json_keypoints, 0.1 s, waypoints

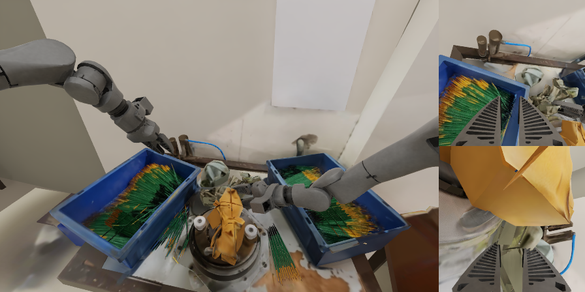R 409 -39 58, 46 71 -53, 47 31 83, 47. L 458 226 252, 41 -31 -85, -20 -95 25, 35. Base. Camera -116 26 636, 85 -1 -53, 0 -100 2
{"right": {"points": [353.3, -124.3, 121.8, 393.1, -49.2, 30.9, 424.6, -28.8, 86.0]}, "left": {"points": [408.2, 263.9, 354.9, 452.4, 200.1, 259.3, 463.5, 252.3, 245.5]}, "base": [0.0, 0.0, 0.000]}

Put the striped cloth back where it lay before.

{"right": {"points": [349.2, -125.6, 116.8, 397.8, -44.5, 41.8, 410.2, -36.3, 63.2]}, "left": {"points": [409.9, 264.6, 354.7, 453.4, 199.6, 259.4, 464.5, 252.5, 244.9]}, "base": [-0.5, 0.0, 0.000]}
